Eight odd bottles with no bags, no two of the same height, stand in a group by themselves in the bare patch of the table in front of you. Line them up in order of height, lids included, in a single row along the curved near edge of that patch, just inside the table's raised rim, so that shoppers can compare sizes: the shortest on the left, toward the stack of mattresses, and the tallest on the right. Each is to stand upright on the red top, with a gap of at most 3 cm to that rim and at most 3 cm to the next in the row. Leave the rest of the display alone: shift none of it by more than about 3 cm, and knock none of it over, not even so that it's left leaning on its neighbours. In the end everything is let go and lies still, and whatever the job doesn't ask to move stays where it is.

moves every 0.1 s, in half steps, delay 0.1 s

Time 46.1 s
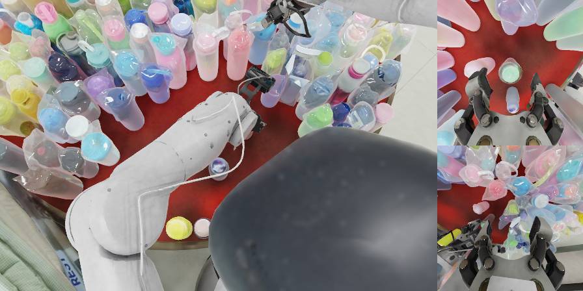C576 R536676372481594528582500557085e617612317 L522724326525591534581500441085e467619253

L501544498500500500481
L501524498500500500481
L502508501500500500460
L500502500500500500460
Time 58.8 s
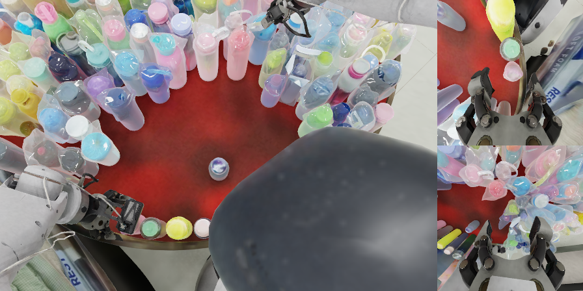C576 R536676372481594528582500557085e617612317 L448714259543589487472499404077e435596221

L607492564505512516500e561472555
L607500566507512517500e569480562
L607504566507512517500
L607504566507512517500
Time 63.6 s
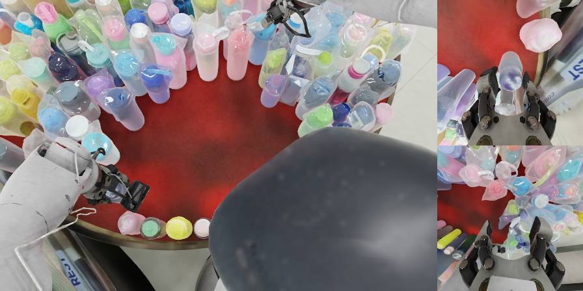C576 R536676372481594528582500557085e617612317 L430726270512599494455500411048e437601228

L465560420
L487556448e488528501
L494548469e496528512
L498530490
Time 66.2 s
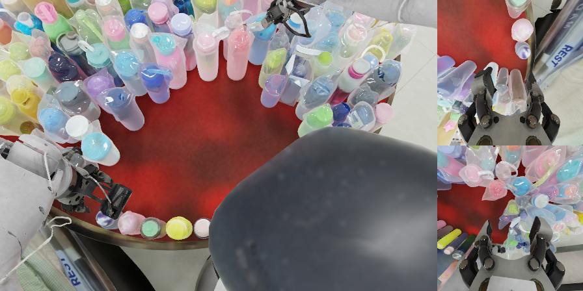C576 R536676372481594528582500557085e617612317 L429704271511599494456500410067e442585221

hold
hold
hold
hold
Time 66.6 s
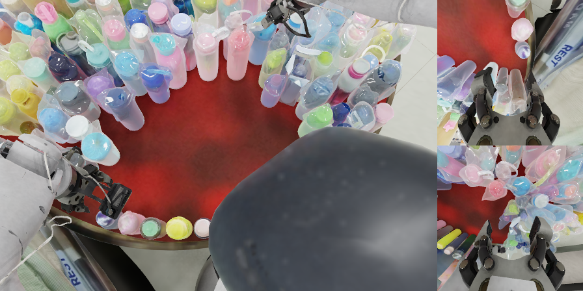C576 R536676372481594528582500557085e617612317 L429704271512599494456499410067e443585221

hold
hold
hold
hold
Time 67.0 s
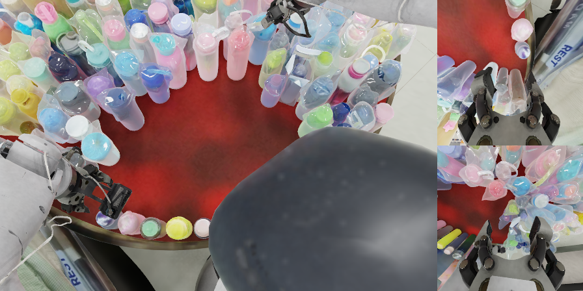C576 R536676372481594528582500557085e617612317 L429704270512599494456499410067e443585221

hold
hold
hold
hold
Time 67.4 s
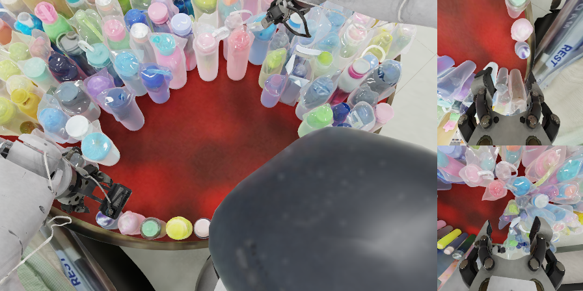C576 R536676372481594528582500557085e617612317 L429704270512599494456499410067e443585221

done
